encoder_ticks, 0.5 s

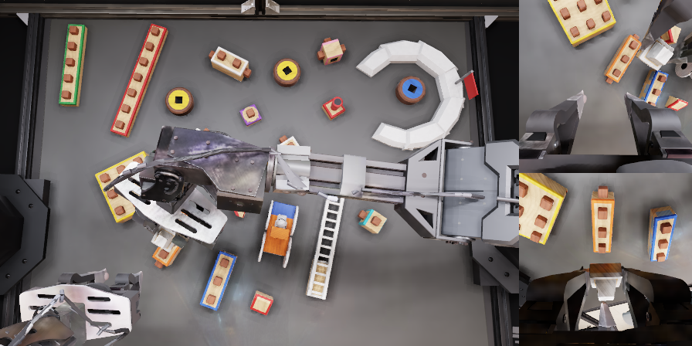R joints -8 48 -50 19 84 114, -4 135 128, -33 19 -93, -51 -86 0, 30. L joints -28 -13 39 16 62 53, -68 202 129, 18 -17 -97, 0 -98 18, 50. Camera 3 0 712, 14 0 -99, 0 -100 0
1963,2599,1479,2265,3009,3344,30,1733,1903,2488,2229,2752,2656,50

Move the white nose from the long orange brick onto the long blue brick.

1981,2497,1742,2372,2878,3189,0,1729,1783,2451,2167,2838,2449,51
